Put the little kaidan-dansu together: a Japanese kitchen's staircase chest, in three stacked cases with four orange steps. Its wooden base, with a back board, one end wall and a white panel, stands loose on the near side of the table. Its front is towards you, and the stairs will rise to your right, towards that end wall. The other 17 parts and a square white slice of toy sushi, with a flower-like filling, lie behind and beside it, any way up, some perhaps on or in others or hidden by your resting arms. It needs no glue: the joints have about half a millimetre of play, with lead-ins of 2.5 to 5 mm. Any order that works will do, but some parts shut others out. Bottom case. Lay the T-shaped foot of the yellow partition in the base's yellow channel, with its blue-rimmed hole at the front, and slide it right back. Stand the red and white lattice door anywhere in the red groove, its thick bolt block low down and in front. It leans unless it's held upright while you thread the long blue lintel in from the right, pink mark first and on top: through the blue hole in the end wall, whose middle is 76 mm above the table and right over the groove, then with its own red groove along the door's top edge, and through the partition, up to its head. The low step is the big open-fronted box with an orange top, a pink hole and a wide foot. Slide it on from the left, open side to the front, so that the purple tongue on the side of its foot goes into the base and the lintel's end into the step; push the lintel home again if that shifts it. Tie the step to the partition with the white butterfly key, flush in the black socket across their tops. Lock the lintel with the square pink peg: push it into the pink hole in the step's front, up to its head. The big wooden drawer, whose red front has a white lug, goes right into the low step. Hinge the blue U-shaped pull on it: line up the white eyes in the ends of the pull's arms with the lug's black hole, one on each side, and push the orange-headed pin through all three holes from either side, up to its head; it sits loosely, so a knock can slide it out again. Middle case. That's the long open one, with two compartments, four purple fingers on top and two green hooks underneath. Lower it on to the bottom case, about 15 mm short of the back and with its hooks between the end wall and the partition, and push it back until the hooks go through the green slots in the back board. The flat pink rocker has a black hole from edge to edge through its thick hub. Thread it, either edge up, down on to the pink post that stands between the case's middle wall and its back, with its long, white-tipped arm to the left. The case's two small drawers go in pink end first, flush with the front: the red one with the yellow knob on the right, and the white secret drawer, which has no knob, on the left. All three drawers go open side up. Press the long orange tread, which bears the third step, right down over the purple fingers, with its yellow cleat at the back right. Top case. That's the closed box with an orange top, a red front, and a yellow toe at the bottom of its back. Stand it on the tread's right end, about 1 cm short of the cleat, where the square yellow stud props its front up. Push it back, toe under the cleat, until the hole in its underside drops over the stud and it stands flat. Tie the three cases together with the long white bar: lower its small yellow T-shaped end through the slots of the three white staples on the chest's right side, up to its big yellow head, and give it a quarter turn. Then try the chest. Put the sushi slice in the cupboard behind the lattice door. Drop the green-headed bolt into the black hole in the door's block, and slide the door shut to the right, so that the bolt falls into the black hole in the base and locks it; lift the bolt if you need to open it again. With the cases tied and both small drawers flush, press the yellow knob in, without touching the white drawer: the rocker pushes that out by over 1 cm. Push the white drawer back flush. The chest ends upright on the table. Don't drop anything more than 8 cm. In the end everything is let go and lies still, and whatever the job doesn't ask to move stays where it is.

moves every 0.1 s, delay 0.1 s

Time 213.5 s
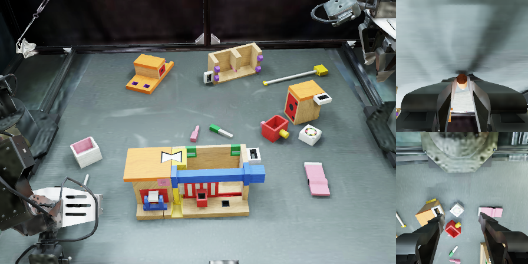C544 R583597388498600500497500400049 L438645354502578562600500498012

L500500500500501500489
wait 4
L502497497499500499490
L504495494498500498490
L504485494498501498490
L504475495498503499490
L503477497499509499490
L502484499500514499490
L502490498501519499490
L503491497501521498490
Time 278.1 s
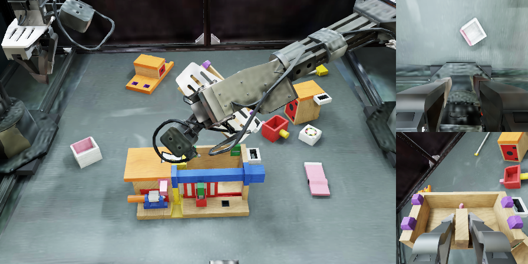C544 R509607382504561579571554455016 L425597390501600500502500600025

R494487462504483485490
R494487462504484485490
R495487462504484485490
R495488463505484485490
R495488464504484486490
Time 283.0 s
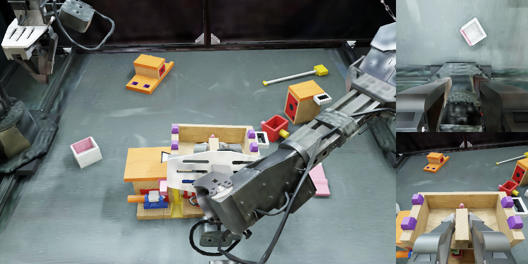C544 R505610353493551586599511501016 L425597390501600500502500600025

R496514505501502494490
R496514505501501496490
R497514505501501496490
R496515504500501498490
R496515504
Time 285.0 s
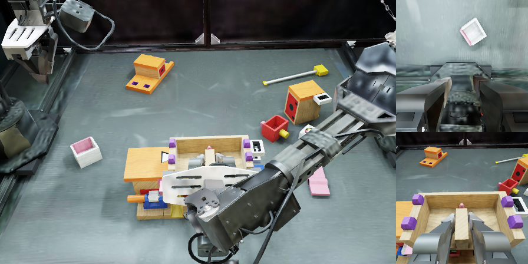C544 R504617353497550587600503501016 L425597390501600500502500600025

hold
R499498502
R498496504499501501490
R498495505
R499495506
R499495508
R500495509499501500490
R500495510
R499495512
R500496512
R499495513
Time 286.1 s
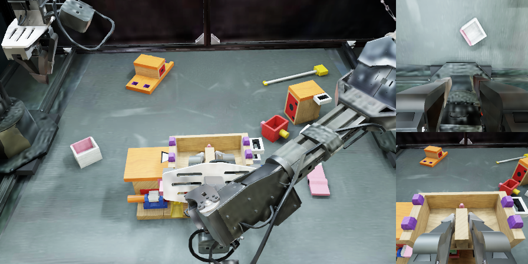C544 R504617354497551586600503502016 L425597390501600500502500600025

R500496513
R499496514
R500496515
R500496514
R499496513
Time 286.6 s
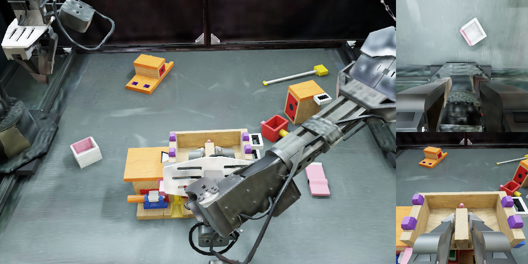C544 R504617357497551586600503502016 L425597390501600500502500600025

R499496513
R500498511501502500490
R500501508501501499490
R500502507
R500500507
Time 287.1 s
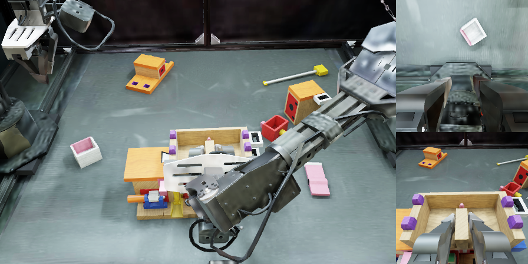C544 R504617358497551586600503502016 L425597390501600500502500600025

R500500508
R500500508
R500501507
R500500500500500500490
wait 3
R500501500500500499515
R500501501500500499515
R500501500500500500513
hold
hold
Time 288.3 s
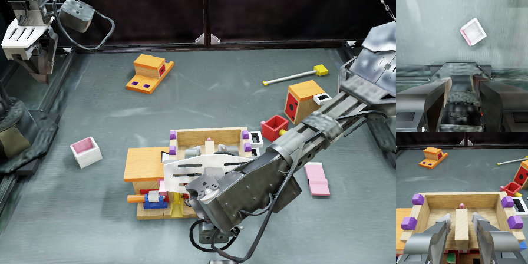C544 R504617358497551586600503502029 L425597390501600500502500600025

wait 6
R500499500
R499497500
R500492489
R500486479
R504474485494500501500
R510465495487500501500
R519467509482500502500
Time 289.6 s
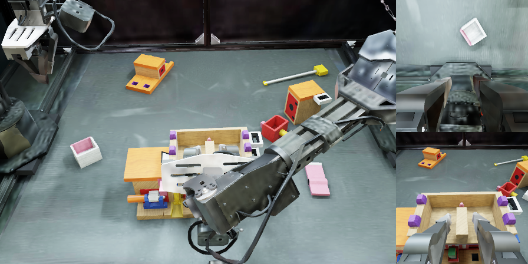C544 R504613356499553585600502500030 L425597390501600500502500600025

R526472519481500502500
R523483520484500501500
R525491520485501501527
R531495519484501501527
R531496518484501501516
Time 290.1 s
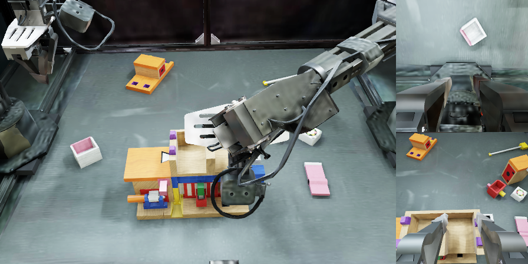C544 R515604363499572569600502500047 L425597390501600500502500600025

R534499515484501501500
R537505512483501501500
R535507508484501501500
R535512504484501501500
R537516501483501501500
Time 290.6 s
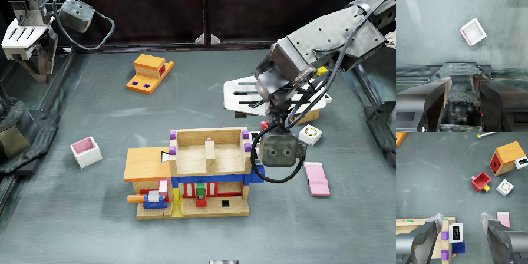C544 R530605369499587550600503498056 L425597390501600500502500600025

R534518498484501500500
R533521494484502500500
R533525491484502500500
R531524490484501500500
R529526488484501499500
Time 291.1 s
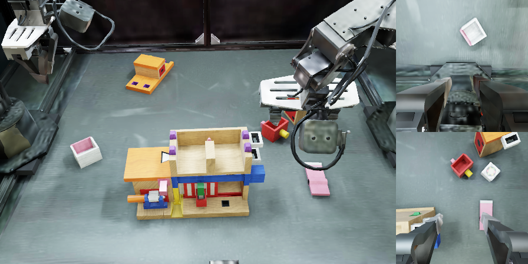C544 R544612368498596528600503495056 L425597390501600500502500600025

R528529486484501499500
R526530486484501499500
R521529486485501499500
R516528487487501499500
R513526489489501499500
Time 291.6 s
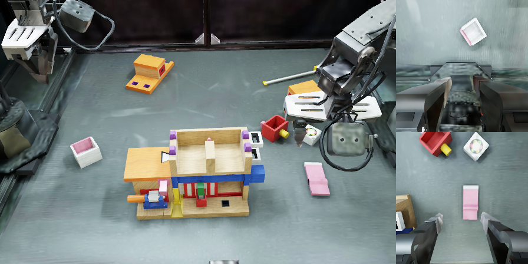C544 R555623364499600506600502494056 L425597390501600500502500600025

R510522491491501499500
R508518492493501499500
R505516494495501499500
R504514496497500499500
R502513497
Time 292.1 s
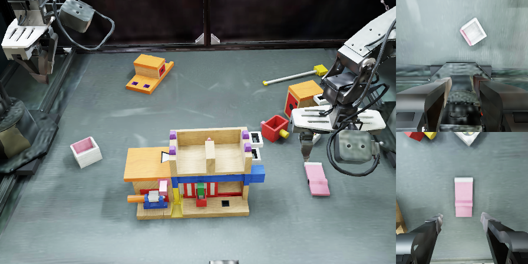C544 R559630361498600495600502493056 L425597390501600500502500600025

R502514498
R502514498
R502515498499500497500
R502512498
R502508499
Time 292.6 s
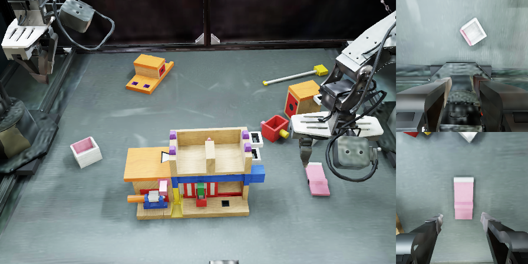C544 R559633360498600493600502493056 L425597390501600500502500600025

R502506499
R502506499
R502506499
R503506499
R502504499
R502502499
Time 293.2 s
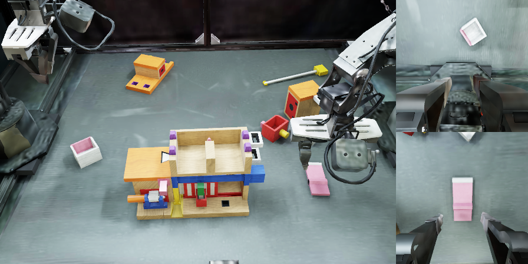C544 R559635360499600493600500493056 L425597390501600500502500600025

R501501500
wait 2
R501500498
R501500496500499501500
R501503496
R500505497
R500506498
R501507498
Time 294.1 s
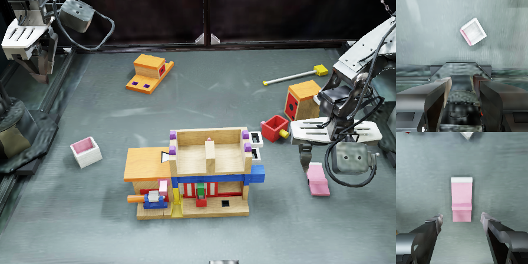C544 R559636360499600493600500493056 L425597390501600500502500600025

R501508498
R501507497
R501507497
R501507497
R501507497
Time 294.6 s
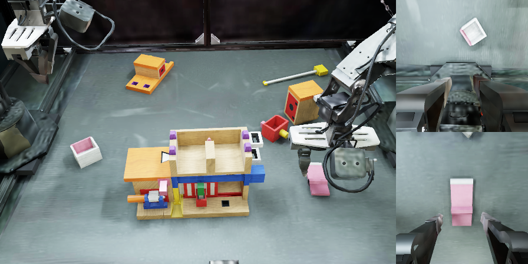C544 R559639359499600493600500493056 L425597390501600500502500600025

R501507497
R501508497
R501507497
R500507499
R500507500500501500500
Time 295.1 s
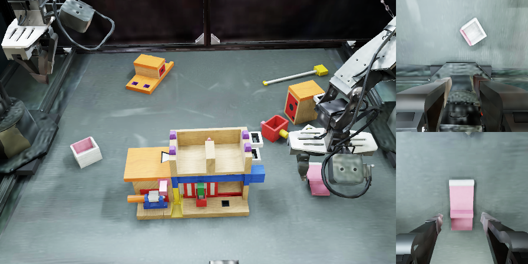C544 R559643359499600493600500493056 L425597390501600500502500600025

R499507501
R500504500
R500502500
hold
hold
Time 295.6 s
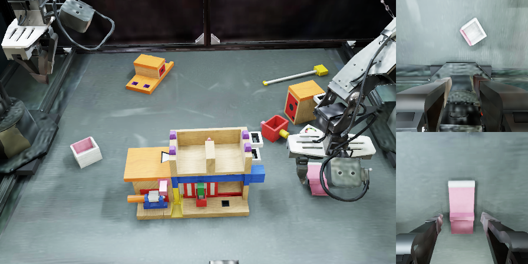C544 R559645359499600493600500493056 L425597390501600500502500600025

R500500500500500500460
R500500500500500500460
R500500500500500500460
R500500500500500500466
R500500500500500500466
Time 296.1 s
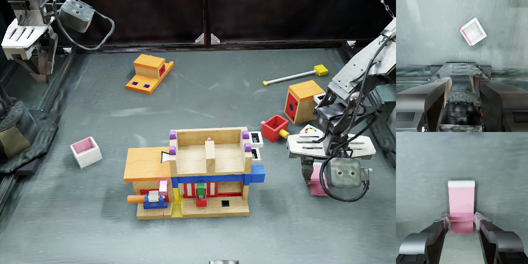C544 R559645359499600493600500493035 L425597390501600500502500600025

R500500500500500500466
R496496499499501501490 L502498499
R492492497499501503490 L505497499501501499500
R492481498499501503490 L518494498503508495500
R494470499500500504490 L529490497504515491500
R493460499501496508490 L534488496505519489500
R491455500501492512490 L534488496505518488500
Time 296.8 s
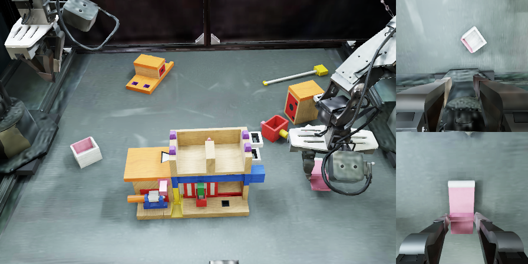C544 R559639360497600493600502492035 L431595390506600503512497599025

R491462498501491512490 L527490497504514491500
R488464502502490513490 L526491499504514490500
R484464505503488514490 L528490500504516489500
R475463507503487515490 L531489499505517488500
R468464508503488516490 L532487498505517488500
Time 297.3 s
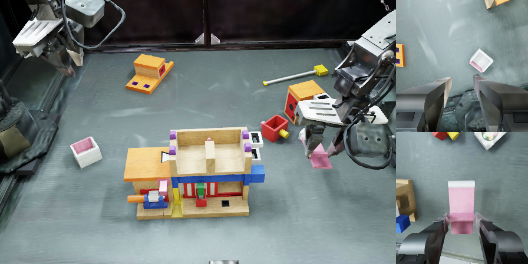C544 R555625362482598495598519507035 L442592390521598506533487593025

R470471508502492513490 L526489497504514491500
R467472509501492514490 L526489497503514491500
R463472510501491515490 L529488496504515490500
R466475509501493514490 L526489497503513490500
R465476510501493514490 L527487498503513490500
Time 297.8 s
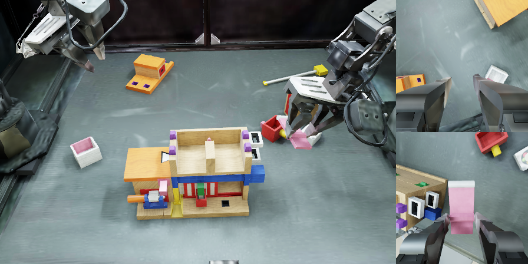C544 R544616366465594493591535523035 L453589389534594506551477583025

R462474510502491515490 L529487498504514489500
R466477509501493513490 L526488498503512491500
R464476510501493514490 L527487498503512490500
R462474510501491515490 L529486499503513489500
R466477510501493513490 L526487499503512490500
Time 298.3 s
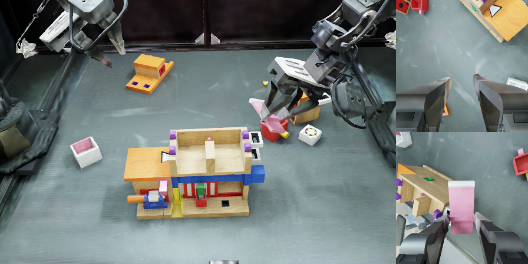C544 R531608370451586490579550537035 L464586388545589503564465568025

R466474511501494514490 L526487499503512490500
R464471509501492515490 L528487498503513489500
R467473509500493513490 L526487498502511490500
R467471510500493513490 L527486498502512490500
R466468510501492515490 L528486498502513489500
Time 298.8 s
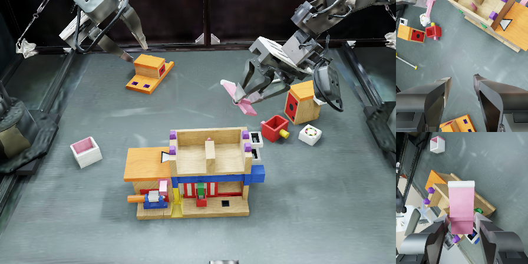C544 R519602373439578485565560547035 L473584388555584498571455554025

R470469509500494514490 L525487499502511490500
R481477506499498509490 L529487498502513489500
R489485502498500504490 L532487497503515488500
R493489501 L525488498501510490500
R495491501 L522491498501509491500
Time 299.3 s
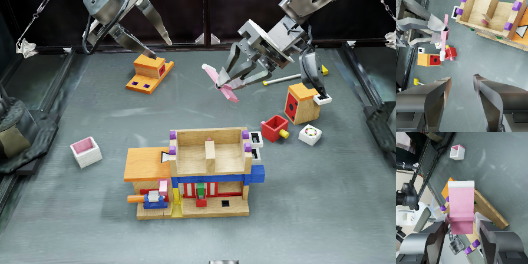C544 R511595376432570479552567553035 L484581386563577489575443534025

R495491501 L521493497501509491500
R495491501 L521493497501509491500
R496493501 L518493498500507492500
R498496501 L514494498500504494500
R499498501 L511496498499501496500
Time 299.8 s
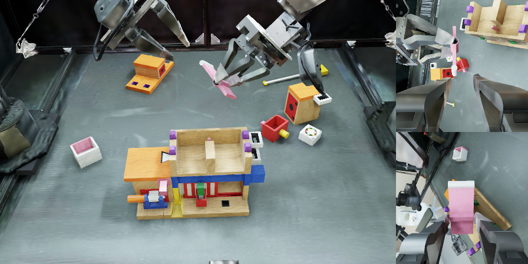C544 R510593376431569479551568553035 L493582385568571481573435520025

L510497499499500497500
L510496498499501497500
L509496498500501497500
L509496498500501497500
L506494498499500497500
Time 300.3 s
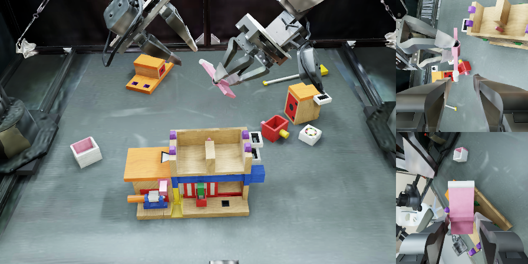C544 R510593376430569479551568552035 L496584385568570480573434518025

L504492498499500497500
L503492499
L503492499
L502492499
L502492499
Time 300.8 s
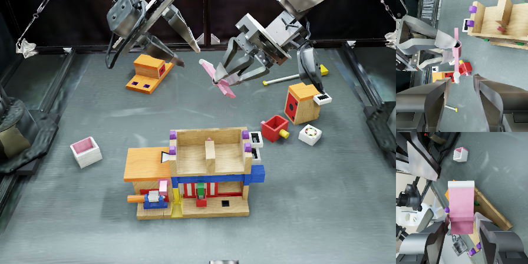C544 R510593376430569479551568552035 L497584385569570479573434518025

L501493499
L501494500
L500495500
L500496500
L500497499
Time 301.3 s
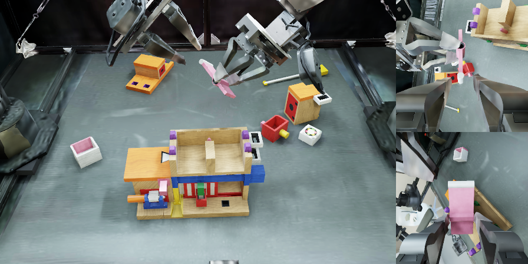C544 R510593376430569479551568552035 L498583384570568479572433519025

hold
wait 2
L498504500
L497506500500500502500
L496509500
L498512499
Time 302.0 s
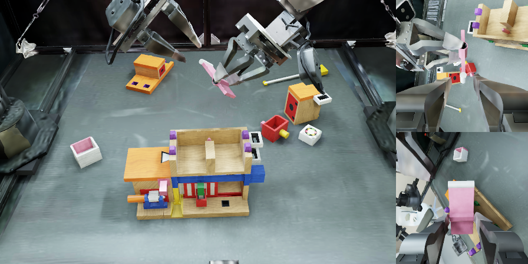C544 R510593376430569479551568552035 L498582384571568479571432519025

L501512499
L502513498
L503515497
L503515496500500502500
L503515496
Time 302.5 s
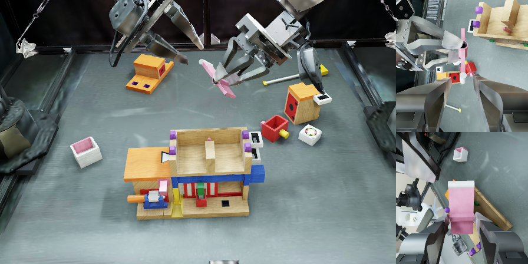C544 R510593376430569479551568552035 L499583385571568480570432519025

L504512495
L505511496500500501500
L506507495
L505506496
L505508496
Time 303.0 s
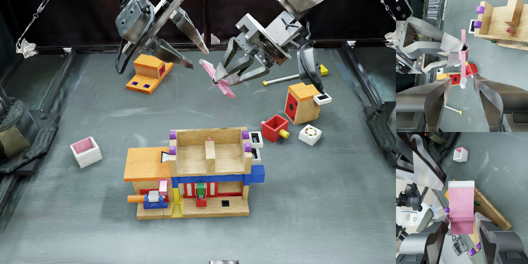C544 R510593376430569479551568552035 L501585384571567480570431519025

L506508496
L506509496
L506509495
L506509496
L506508495
